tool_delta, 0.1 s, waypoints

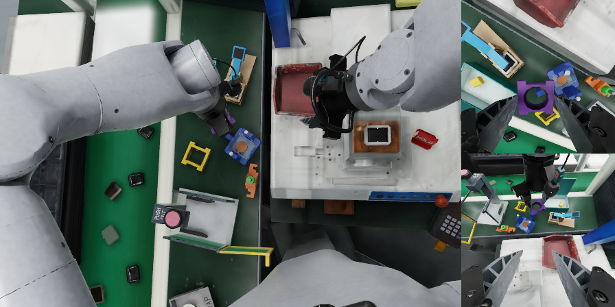R 1 674 181, -57 82 7, 12 0 99, 48. L -197 776 195, -3 100 -2, 45 0 -89, 57. Camera 829, -21 97 14, 98 21 0

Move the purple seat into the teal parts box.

R499500501500500500501 L476410524505491557459
